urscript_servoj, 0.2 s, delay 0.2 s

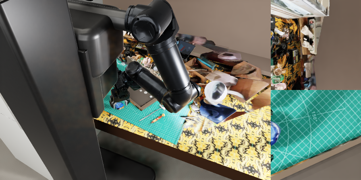R joints 1 -29 58 -117 -73 68 -62, 123 -30 23, 15 14 -98, 67 -74 0, 62. L joints 71 12 5 -150 9 5 -2, 250 219 273, 94 -16 -29, -17 -99 1, 107. Camera -555 -417 869, 66 29 -69, 40 -92 0
servoj([0.0095, -0.5014, 1.0177, -2.0410, -1.2679, 1.1825, -1.0832]) # right
rq_move(106) # right
servoj([1.2446, 0.2173, 0.0936, -2.6191, 0.1568, 0.0840, -0.0347]) # left
rq_move(0) # left

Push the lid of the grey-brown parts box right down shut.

servoj([0.0312, -0.7165, 0.9124, -2.3399, -1.3762, 1.2682, -1.0968]) # right
rq_move(122) # right
